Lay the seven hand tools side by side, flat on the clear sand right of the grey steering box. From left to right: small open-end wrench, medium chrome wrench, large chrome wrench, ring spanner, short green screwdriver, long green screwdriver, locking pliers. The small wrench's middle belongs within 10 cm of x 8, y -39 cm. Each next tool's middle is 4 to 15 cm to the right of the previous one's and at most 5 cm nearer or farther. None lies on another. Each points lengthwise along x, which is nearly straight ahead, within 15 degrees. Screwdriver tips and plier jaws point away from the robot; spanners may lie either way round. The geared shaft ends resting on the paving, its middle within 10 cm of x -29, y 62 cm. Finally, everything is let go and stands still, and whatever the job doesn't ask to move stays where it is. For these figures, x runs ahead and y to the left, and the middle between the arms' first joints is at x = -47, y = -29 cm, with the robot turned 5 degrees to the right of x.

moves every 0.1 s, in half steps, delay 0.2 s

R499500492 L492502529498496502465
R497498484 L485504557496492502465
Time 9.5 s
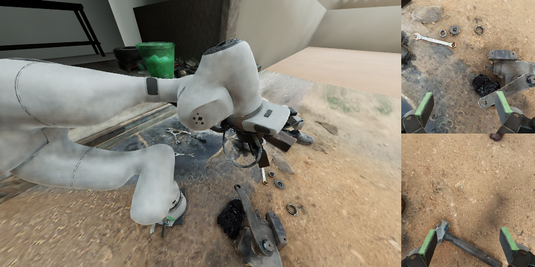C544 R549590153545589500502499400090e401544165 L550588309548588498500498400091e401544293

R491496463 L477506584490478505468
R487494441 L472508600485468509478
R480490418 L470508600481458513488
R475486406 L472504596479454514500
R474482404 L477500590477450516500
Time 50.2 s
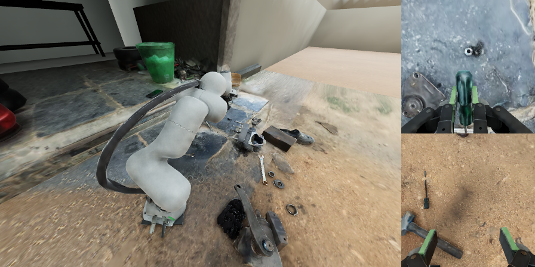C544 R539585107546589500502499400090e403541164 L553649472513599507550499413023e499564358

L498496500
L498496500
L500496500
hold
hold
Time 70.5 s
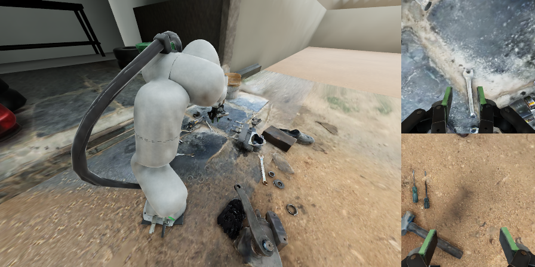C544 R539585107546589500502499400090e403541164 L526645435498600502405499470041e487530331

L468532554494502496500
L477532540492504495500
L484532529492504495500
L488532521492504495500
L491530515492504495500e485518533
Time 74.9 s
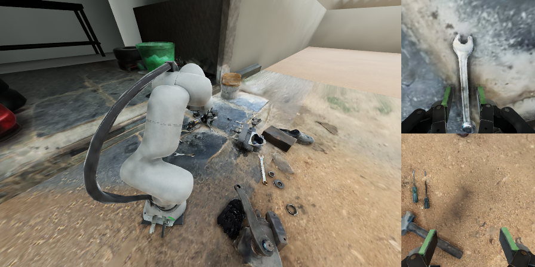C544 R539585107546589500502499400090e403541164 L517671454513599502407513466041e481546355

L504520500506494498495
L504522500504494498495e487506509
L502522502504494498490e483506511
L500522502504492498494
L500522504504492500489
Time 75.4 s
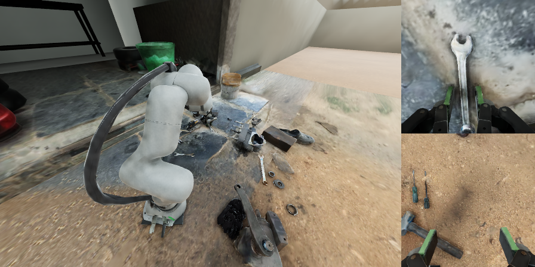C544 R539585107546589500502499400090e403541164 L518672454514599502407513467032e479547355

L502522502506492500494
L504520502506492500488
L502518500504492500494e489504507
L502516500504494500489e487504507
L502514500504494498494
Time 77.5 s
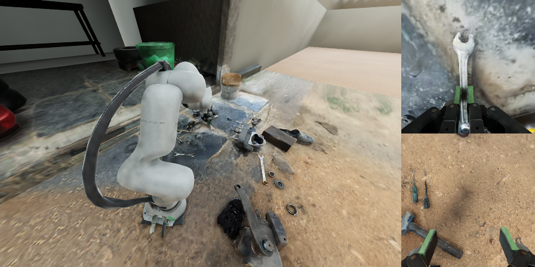C544 R539585107546589500502499400090e403541164 L519664457514599506408515465012e476544354

L494488479
L495494484
L497494490
L498494496
L500494500
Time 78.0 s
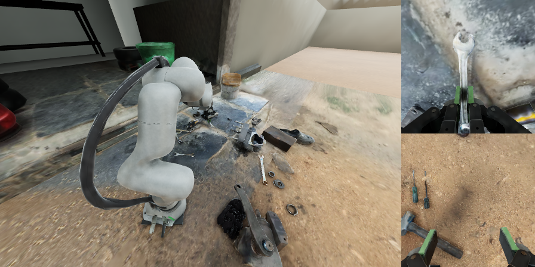C544 R539585107546589500502499400090e403541164 L518661454513599505408514464012e475541351

L500496502
hold
hold
hold
hold
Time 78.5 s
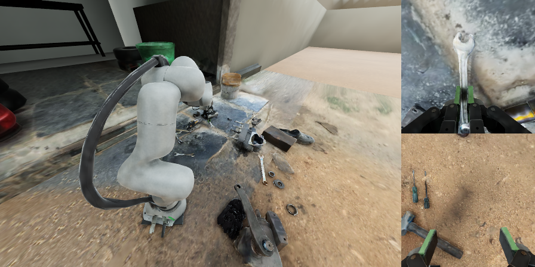C544 R539585107546589500502499400090e403541164 L518660454513599505408514464012e475540350

L511480485
L522460470500496500490
L538448449498494500490
L548442432498492500490
L552446422498490500490
L551452416498490500490
L549462412498488500490
L547468411498486500490
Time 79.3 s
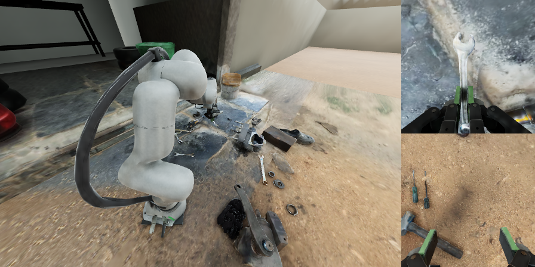C544 R539585107546589500502499400090e403541164 L527651444513599504410513459012e477534343

L545472411498484500490
L543474411498484500490
L541476411500484500490
L541478411500484500490
L539480411502484500490
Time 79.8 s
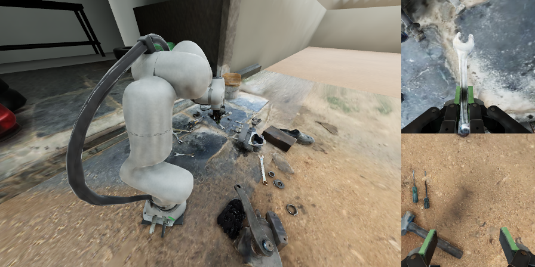C544 R539585107546589500502499400090e403541164 L536646426511599502414511450012e478527331

L539480411502484500490
L539480413502484500490
L539482415502484498490
L539482415504484498490
L539484415504484498490
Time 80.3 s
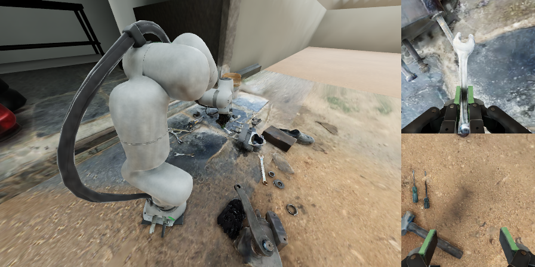C544 R539585107546589500502499400090e403541164 L543643410509600501419508442012e477523322

L539484415504486498490
L541484415504486496490
L541484417504484496490
L541484417504484496490
L541486415504484496490
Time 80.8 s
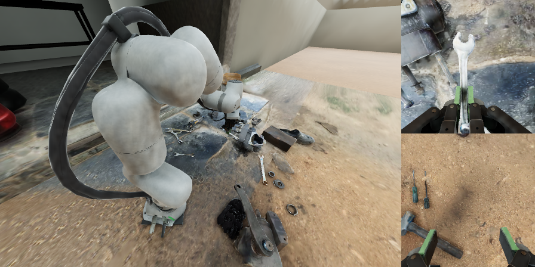C544 R539585107546589500502499400090e403541164 L549641393508600501425506434012e476520313

L541486415504484496490
L543486415502484496490
L543486415502484494490
L543484413502484494490
L543484411500484494490
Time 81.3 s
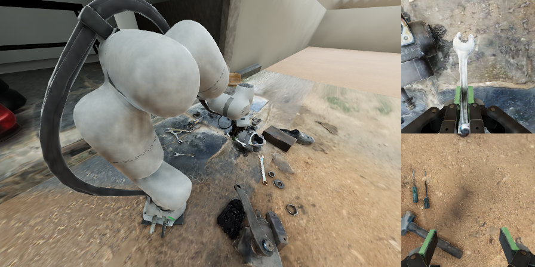C544 R539585107546589500502499400090e403541164 L556639374506600502432505426012e474519303

L545484409500484494490
L546484407498484494490
L546486405498482494490
L546486403496482494490
L544484403496482496490
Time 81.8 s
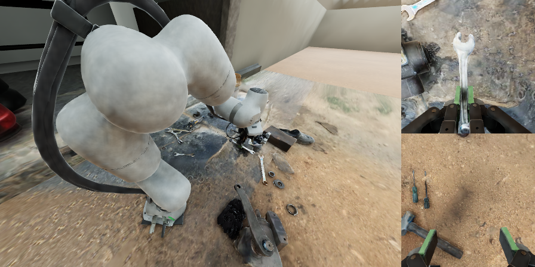C544 R539585107546589500502499400090e403541164 L562638358505600503440506420012e472518297

L544484403496484496490
L542484401496484496490
L542484401494484496490
L542484401494482496490e489500485
L542484401494482496490e491500489
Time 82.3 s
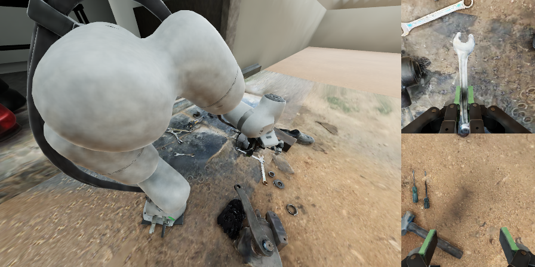C544 R539585107546589500502499400090e403541164 L568637341504600504448506415012e470518292

L544486399494482496490
L542486401494484498490
L542488403496484498490
L544486403496484498490
L548484402494484498490
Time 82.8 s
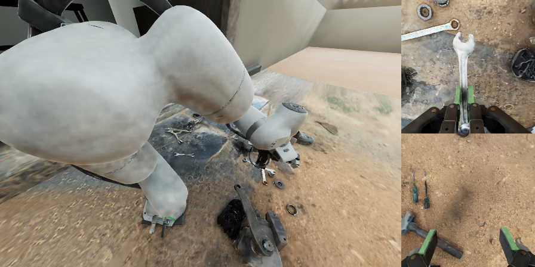C544 R539585107546589500502499400090e403541164 L573636325504600503457505410012e469518289

L550484400494484498490
L552484400494484498490
L552488398494484498490
L554492396492486499490
L554494396492486499490
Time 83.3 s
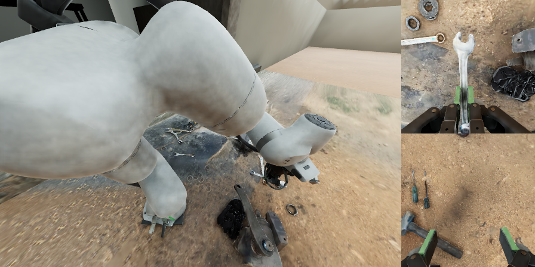C544 R539585107546589500502499400090e403541164 L578635307504600504467506406012e470518287

L556496396492486499490
L556498396492486499490
L557500394492486501490
L555502392492486501490
L555504390490484501490
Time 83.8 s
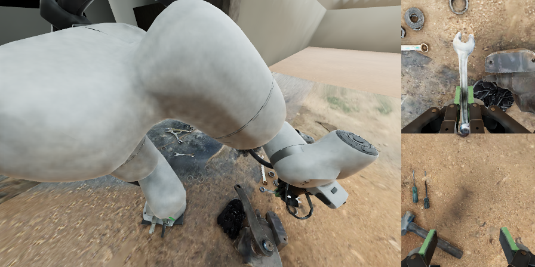C544 R539585107546589500502499400090e403541164 L583636289503600505477506403012e474518287

L555504390490484501490
L553508390490486501490
L553510388490486501490
L551512386490486501490
L549514386488484501490
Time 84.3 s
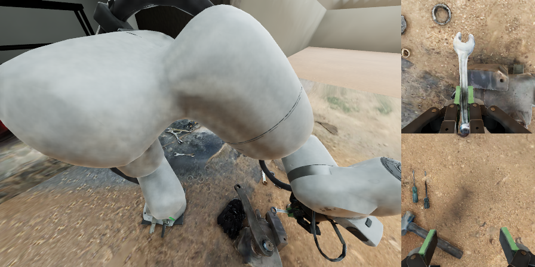C544 R539585107546589500502499400090e403541164 L588638271503600505487506401012e481520291

L547518383488484501490
L545522385488484503490
L541528385490484503490
L537536387490484503490e587538511
L535540388490484503490e586542505
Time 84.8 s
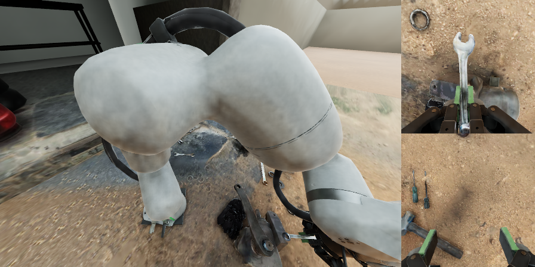C544 R539585107546589500502499400090e403541164 L591642254502600504497505400012e492523294

L531548394490486503490
L530554400490486501490
L528558402490488501490
L530564404490488501490
L530568402490490499490
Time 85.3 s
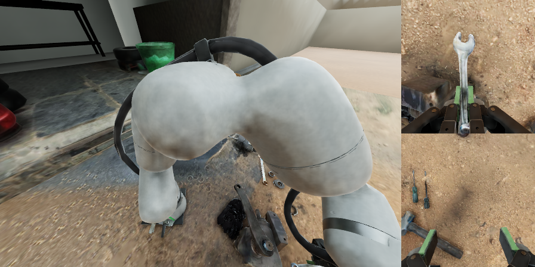C544 R539585107546589500502499400090e403541164 L591651239500600504505504400012e503529293

L532574404490492497490
L532580406488496497490
L531586412488498497490
L530584422488498497490
L531566436490498497490
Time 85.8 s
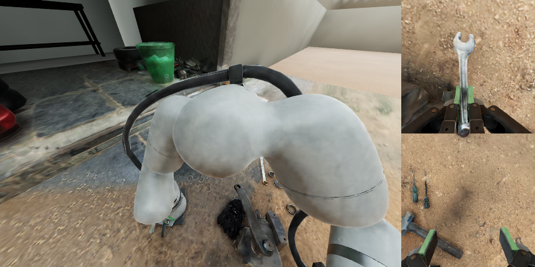C544 R539585107546589500502499400090e403541164 L590663228499600504508505400012e512535290

L530560448490498497490
L532552456490498497490
L531548460490498497490
L529540462490498497490
L527536464490500497490e526530482
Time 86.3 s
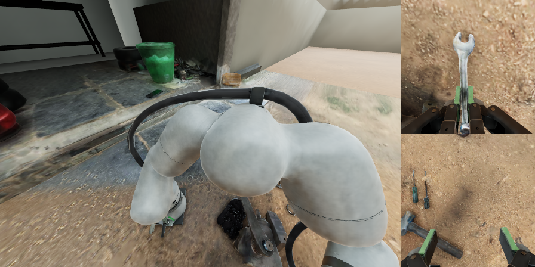C544 R539585107546589500502499400090e403541164 L591674223498600504509504400012e520542287

L527532468490500495490e522526482
L524528470490500495490
L522526470490500495490
L522522470490500497490
L522524472490500497490
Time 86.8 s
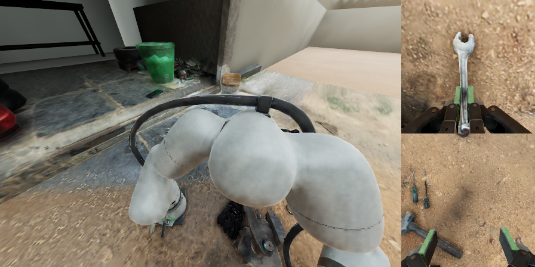C544 R539585107546589500502499400090e403541164 L591679222499600504509504400012e522545286

L522524472492500497490
L522522472492500495490
L522518470492500495490
L522512470490500495490
L522510472490498495490
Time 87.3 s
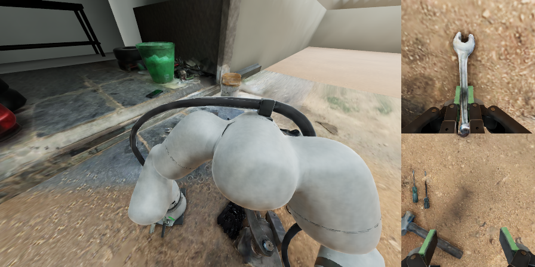C544 R539585107546589500502499400090e403541164 L591681222498600504509504400012e523546286

L524508474490498495490
L522508474492498497490
L518508477494500498490
L511508483
L505506488
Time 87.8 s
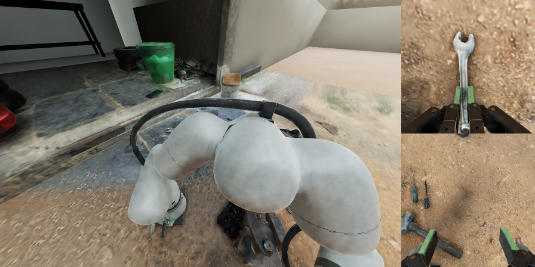C544 R539585107546589500502499400090e403541164 L594682220500600501509501400012e524547285

L502504494
hold
hold
hold
hold
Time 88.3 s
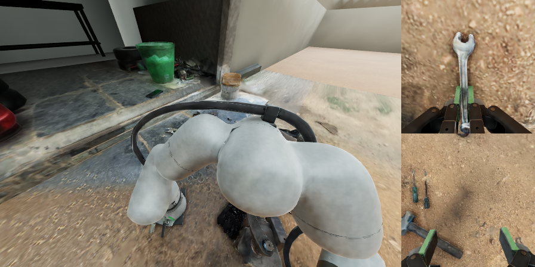C544 R539585107546589500502499400090e403541164 L594682218501600500509500400013e524548284

L498502502500500502518
L498506502500500502518
L498504502500500502518
L498502502500500500510
L501454508
L503410514
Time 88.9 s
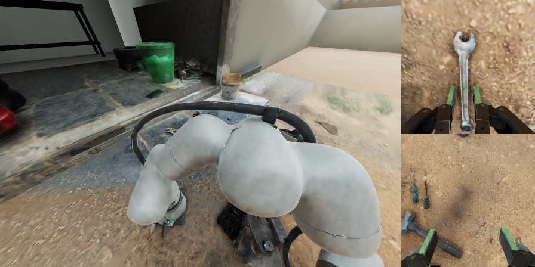C544 R539585107546589500502499400090e403541164 L594683218500600500509500400031e524547285

L509378543500498500500
L510358575502496502500
L509364611504490504540
L505378633504484504540
L492406630504480506540
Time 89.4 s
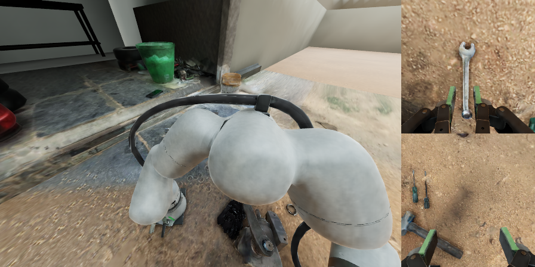C544 R539585107546589500502499400090e403541164 L601667223502600498514498401033e519542288

L480428619504478506540
L471440606504478506538
L462450599504478506529
L458454601504478506520
L454458605506476506511
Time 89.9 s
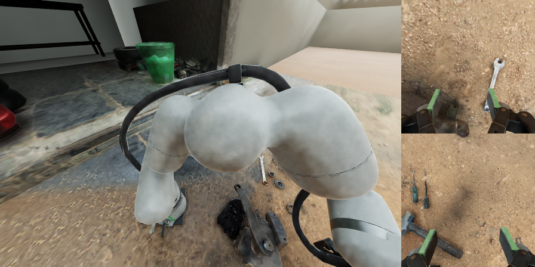C544 R539585107546589500502499400090e403541164 L606654243503600498530497405080e510534295

L449460608506474506500
L445464610506474506500
L443466610504472506500
L439470610504472506500
L437472609504472506500
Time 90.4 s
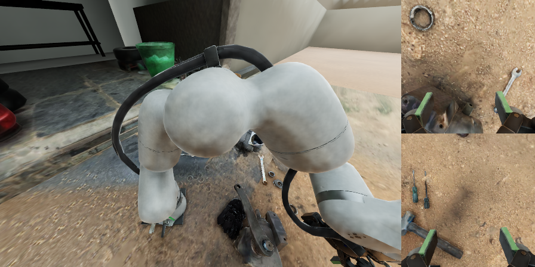C544 R539585107546589500502499400090e403541164 L604649260503600498545497411091e503528298

L435474607504472506500
L433476607504472504500
L433476605504472504500
L432478603504474504500
L432480601504474504500
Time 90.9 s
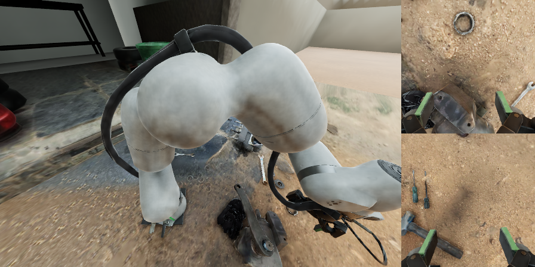C544 R539585107546589500502499400090e403541164 L599646279502600499561498421091e494524299

L432482599502472504500
L432484597502472504500
L432484597502472502500
L430486595502472502500
L430486593502472502500
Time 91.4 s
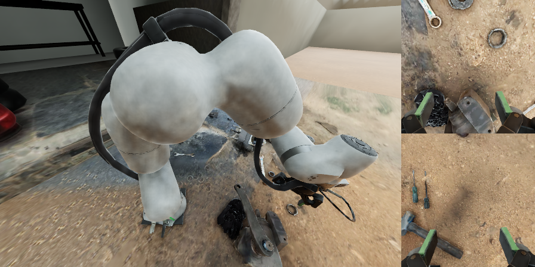C544 R539585107546589500502499400090e403541164 L593643298501600499575499434091e487521299

L431488591502472502500
L433488591502472502500
L433490589500470502500
L433490587500470502500
L433492587500468502500
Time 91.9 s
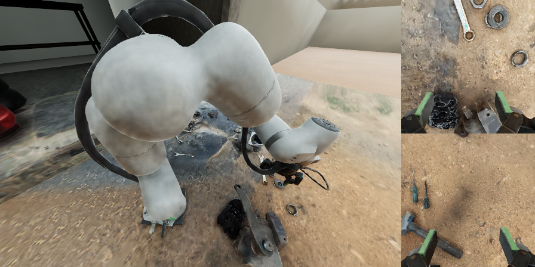C544 R539585107546589500502499400090e403541164 L586642316501600500585499447091e482520299

L433492583500468502500
L431492581500468502500
L430492579500468502500
L430492579500468502500
L428494576500468502500
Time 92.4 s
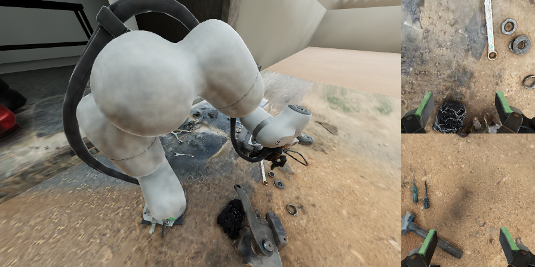C544 R539585107546589500502499400090e403541164 L579641334501600500593499464091e478519300

L426494574500468502500
L426494574500468502500
L435494555500474502500
L434494553498474502500
L431496555498472502500
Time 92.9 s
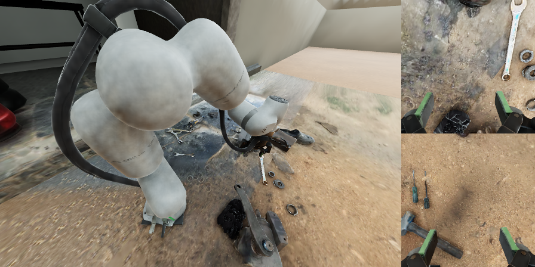C544 R539585107546589500502499400090e403541164 L569641352501600501598499482091e476519302

L425496560498470502500
L432496549498474502500
L430496549500474502500
L428494548500472502500
L421494554500470502500
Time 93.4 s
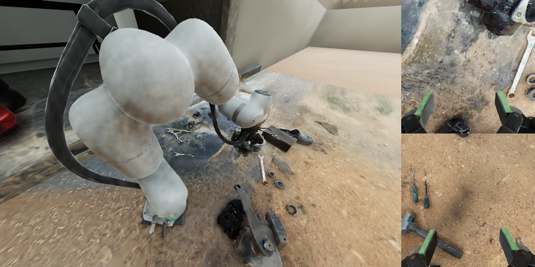C544 R539585107546589500502499400090e403541164 L561641363501600500600499496091e474518303

L428496544500476502500
L424496544500474502500
L422498546500474502500
L418498550500472502500
L411498553500470502500
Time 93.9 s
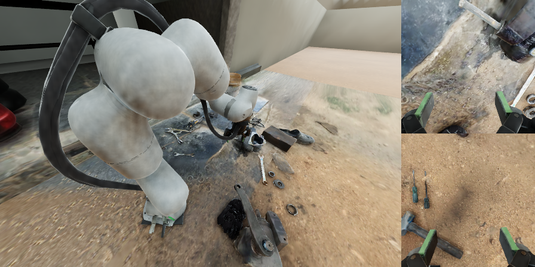C544 R539585107546589500502499400090e403541164 L550641377501600500599499514091e472518305

L408498553500468504500
L408500551500468504500
L406500549500470504500
L406502547500470504500
L404502545500470504500
